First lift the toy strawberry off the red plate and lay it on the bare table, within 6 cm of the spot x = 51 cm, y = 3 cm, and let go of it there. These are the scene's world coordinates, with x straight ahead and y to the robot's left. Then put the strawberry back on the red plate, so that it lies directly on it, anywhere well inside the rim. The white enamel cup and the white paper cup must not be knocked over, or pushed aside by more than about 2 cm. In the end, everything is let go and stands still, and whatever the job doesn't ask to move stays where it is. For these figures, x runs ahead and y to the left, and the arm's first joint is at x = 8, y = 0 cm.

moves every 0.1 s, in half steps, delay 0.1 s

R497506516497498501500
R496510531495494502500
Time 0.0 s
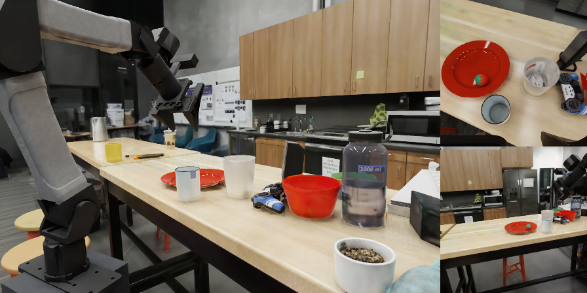C508 R477513438537566565587500451074

R493522558489490504500
R489538576484486506500
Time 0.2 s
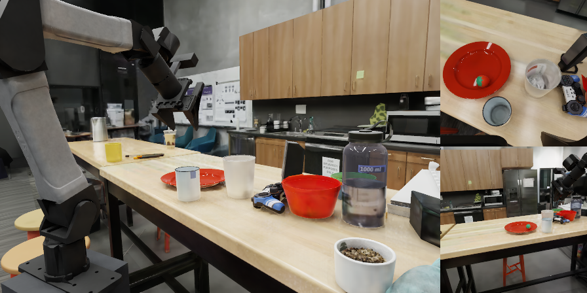C508 R477512441536566566588500452074

R491538558484490506500
R490542555484490506500
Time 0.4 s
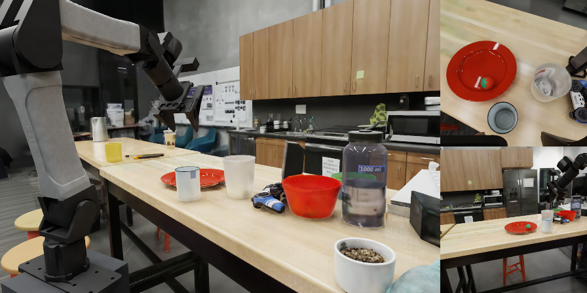C508 R476515447532569565590499456074

R491540558484490506500
R489542566482488505500
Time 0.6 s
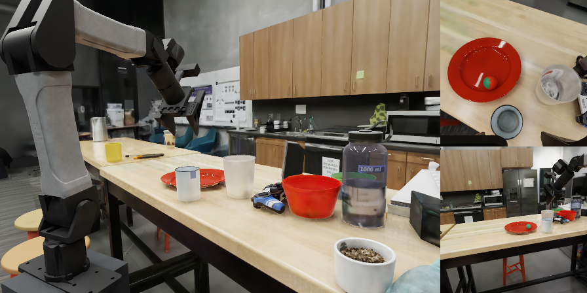C508 R476517452530571564591499458074

R487556567479486508500
R486566562476484509500
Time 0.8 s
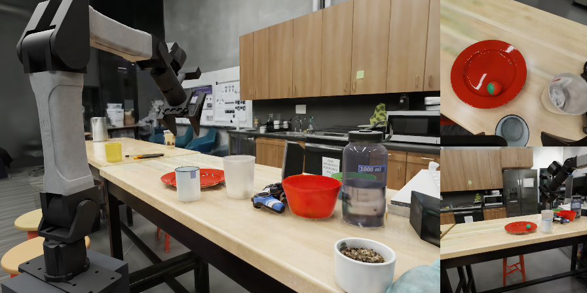C508 R476519459528572563592499460074

R487566556475484506500
R485572555475484506500
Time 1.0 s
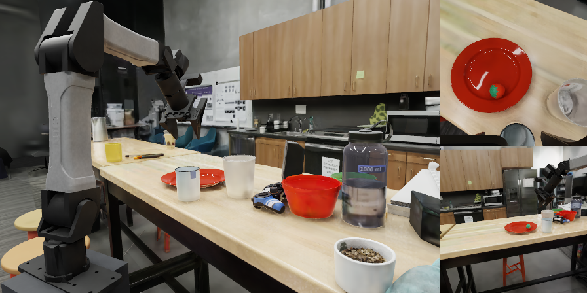C508 R476522465525575561593499463074

R480576552474482508500
R482576549476482509500
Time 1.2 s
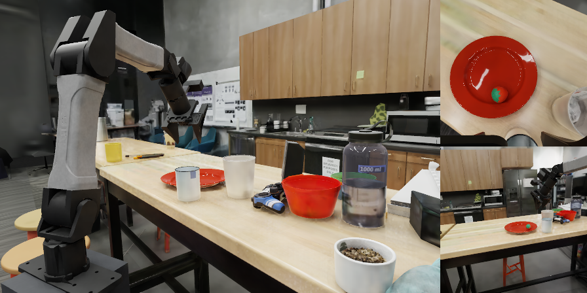C508 R475526470523578559594498466074

R483582545475482510500
R483582536475482510500
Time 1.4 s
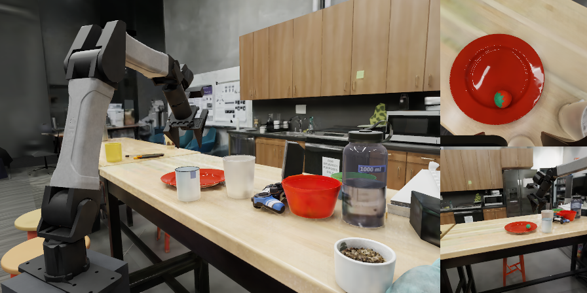C508 R475531475520580556595498469074

R484576530476482509500
R482560514481486509500
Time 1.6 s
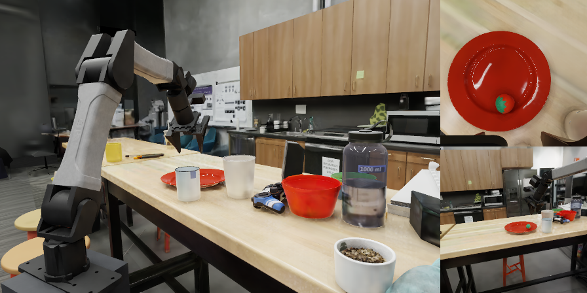C508 R475535480517582554596498473074

R482554505481488507500
R483550503483488508500
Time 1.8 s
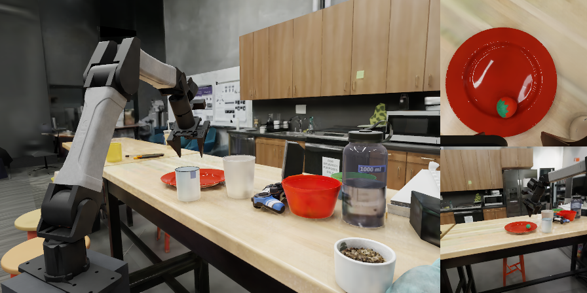C508 R475539482515584552597498475074

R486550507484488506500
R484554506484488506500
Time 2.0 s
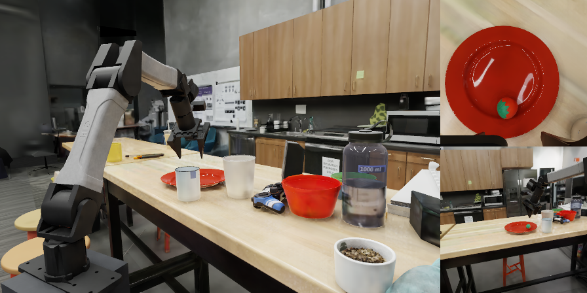C508 R475540483514585551597498476074

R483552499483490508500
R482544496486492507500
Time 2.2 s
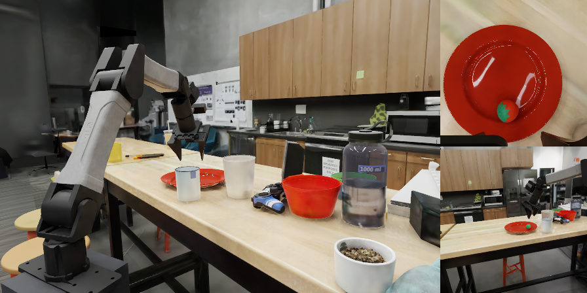C508 R475542484513586550598498478074

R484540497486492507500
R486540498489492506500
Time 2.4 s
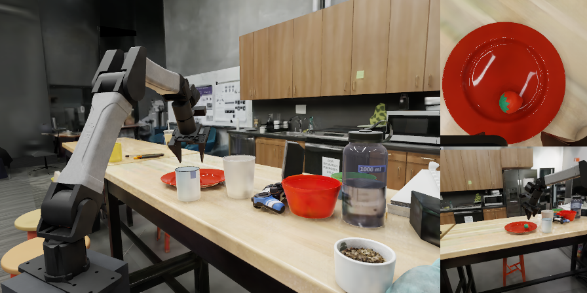C508 R475543484512586549598499479074

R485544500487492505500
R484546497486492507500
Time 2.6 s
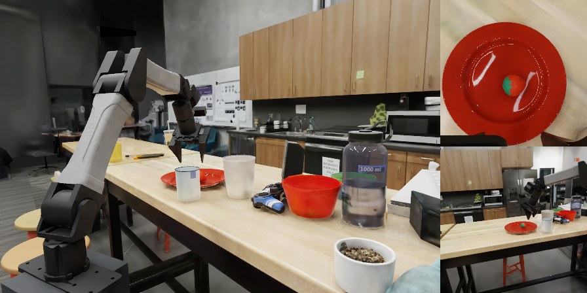C508 R475544485511587549598499480074

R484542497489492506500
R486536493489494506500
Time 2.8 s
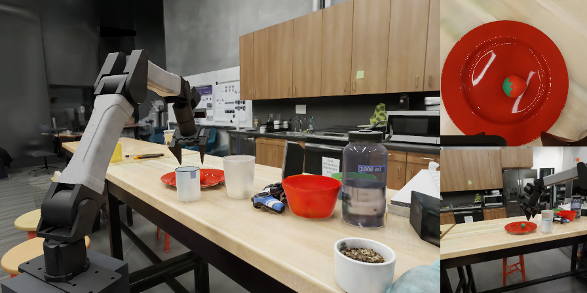C508 R475545485511587548598499480074

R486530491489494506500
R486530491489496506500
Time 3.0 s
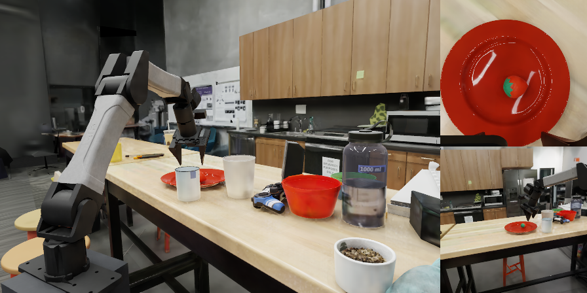C508 R475546486510587548598499481074

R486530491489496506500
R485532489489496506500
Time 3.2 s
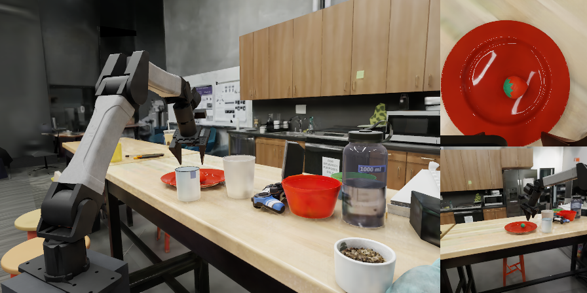C508 R475546486510587548598499481074

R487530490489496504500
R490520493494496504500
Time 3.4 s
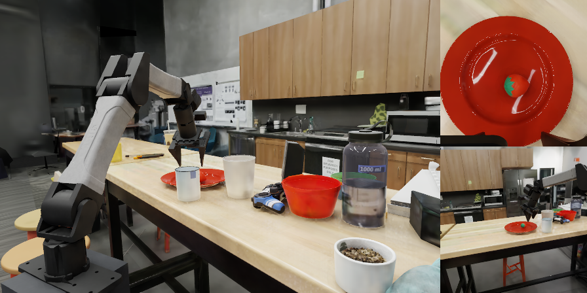C508 R474548485509588546598500482074

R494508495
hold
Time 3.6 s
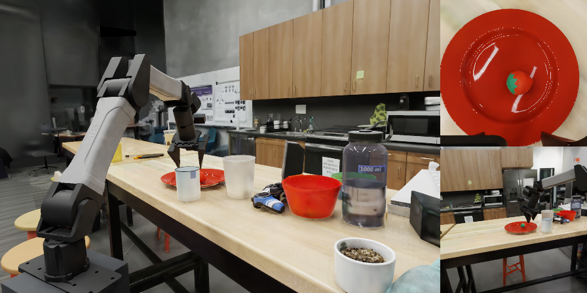C508 R473549485508589544599500483074

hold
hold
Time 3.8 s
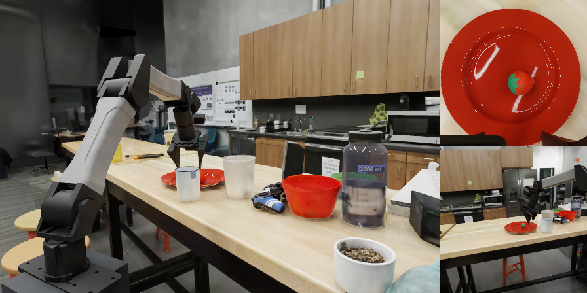C508 R473549485507589544599501483074

R507506512501504498500
R512510530504508497500
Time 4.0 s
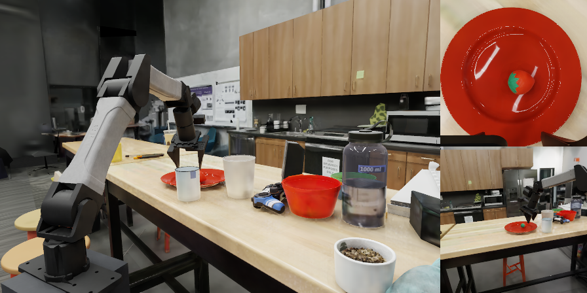C508 R473550485507590544599501483074

R523522555508516497500
R528530568511520496500
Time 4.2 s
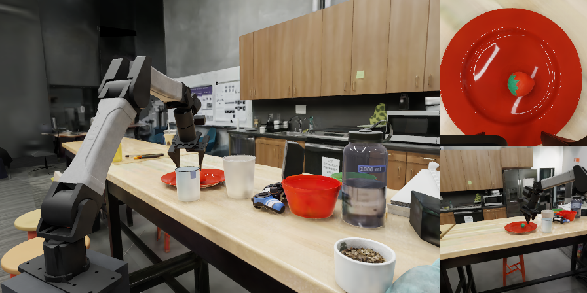C508 R473551486507589544599501483074

R523524559511518496500
R520520556511518496500
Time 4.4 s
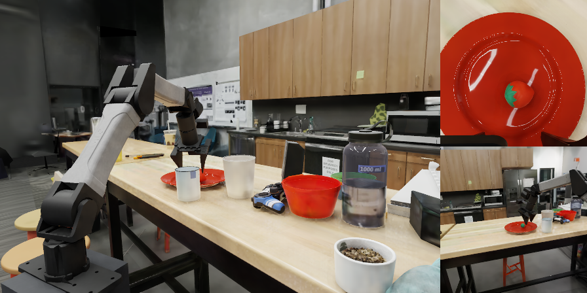C508 R475555490508589544598501480074

R520510551511518494500
R521506554513518495500
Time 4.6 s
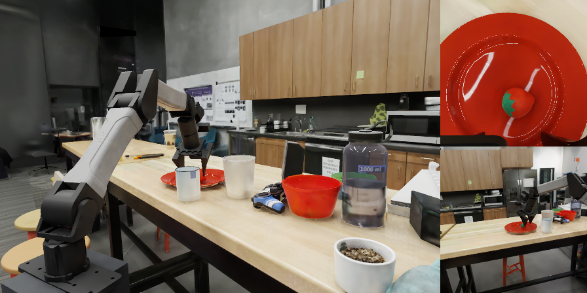C508 R476557493509589544597501477074

R517502539511514494500
R515504534509514495500
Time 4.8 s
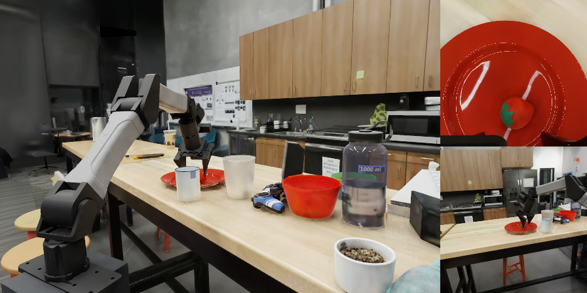C508 R477559496511588546597501475074

R513504528509512495500
R513506533509512495500
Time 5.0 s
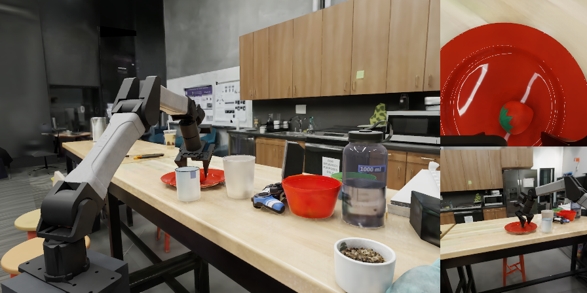C508 R477559497512588546596501473074

R511508529508512497500
R512506530509510495500
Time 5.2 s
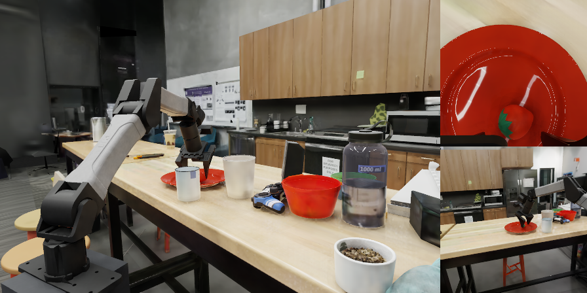C508 R477561498513588546596500472074

R513506528511510496500
R512500526511510496500
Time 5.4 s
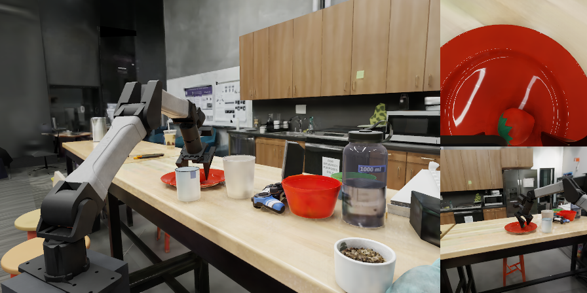C508 R478562499514588546596501471074

R510500525509510495500
R510502520506510496500
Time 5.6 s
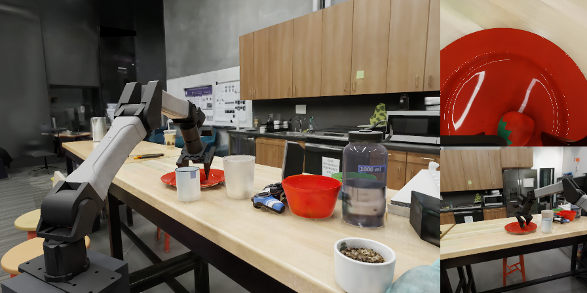C508 R478562500514587547595501470074

R509504518506508496500
R508500517505506498500
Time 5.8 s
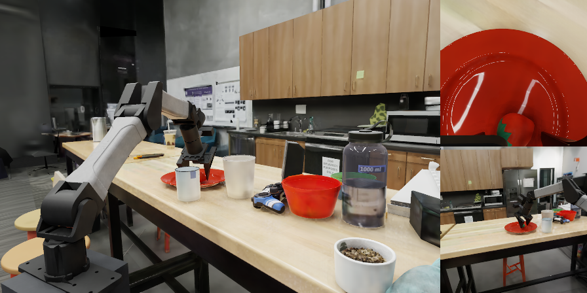C508 R478563500515587547595500469074

R508494517508506497500
R508494517506506496500
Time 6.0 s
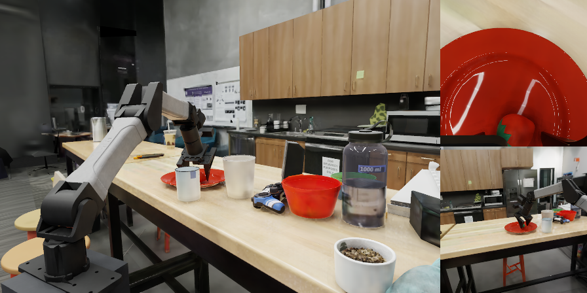C508 R478563500515587547595500469074

R508494517506506496500
R507496514505506498500
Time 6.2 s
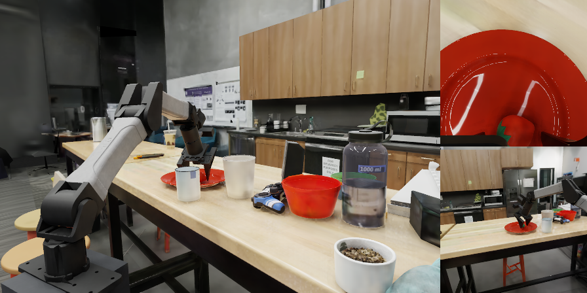C508 R479563501516586548595500468074

R504496511
R502496505
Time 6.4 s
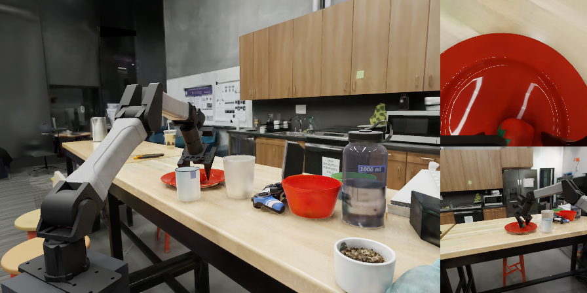C508 R479563502517586548594500467074

R501498503
hold
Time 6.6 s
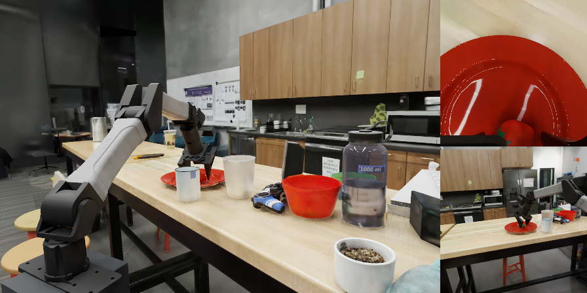C508 R479563502517585549594500466074

hold
hold
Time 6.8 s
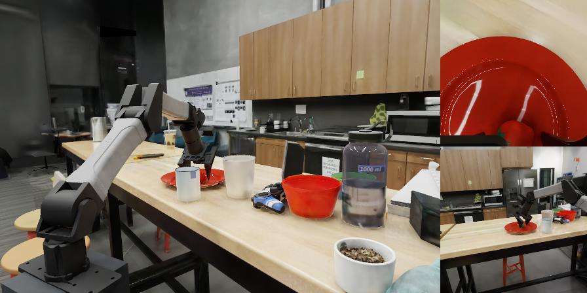C508 R479562502518585549594500466074

hold
R500500500500498500493
R500500500500498500493
R500500500500498500487
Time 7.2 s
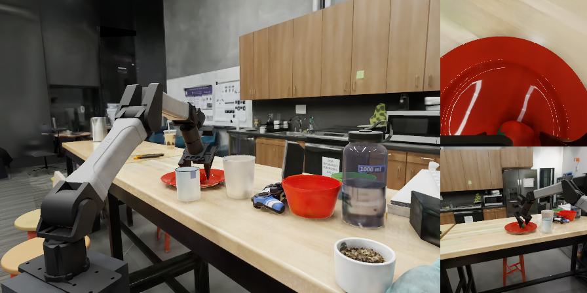C508 R479562503518585549594500466067

R500500500500498500487
R500500500500498500487
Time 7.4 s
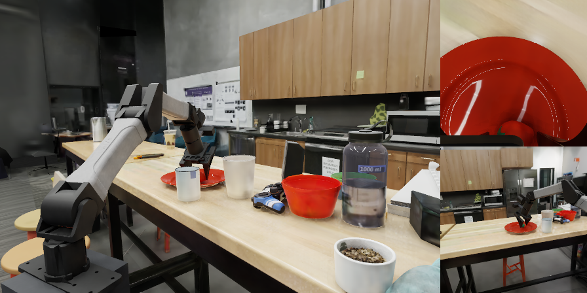C508 R479562503518585549594500466055

R500500500500498500487
R500500500500500500487
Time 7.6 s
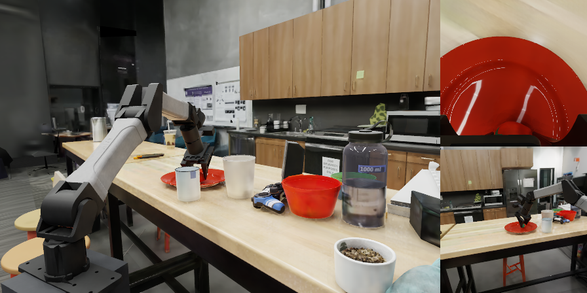C508 R479562503518585549594500466047

R501500498500500500487
R501500498500500500487
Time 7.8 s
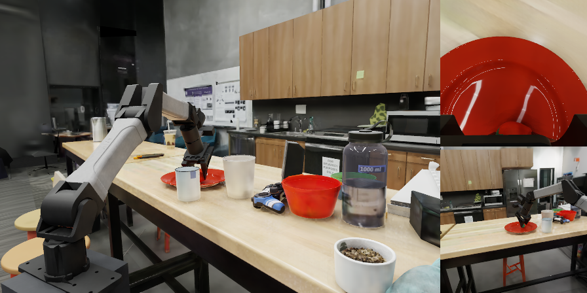C508 R479562503518585549594500466043

R501500498500500500493
R501500498500500500493
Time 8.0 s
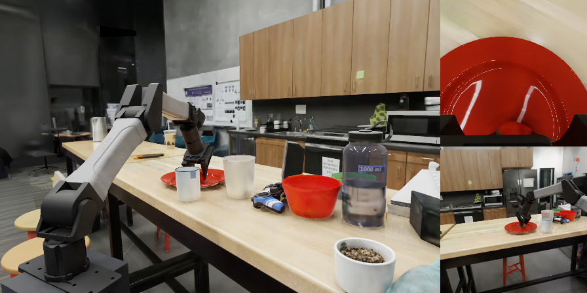C508 R479562503518585549594500466043

R502482496501500498493
R504462497504500497490
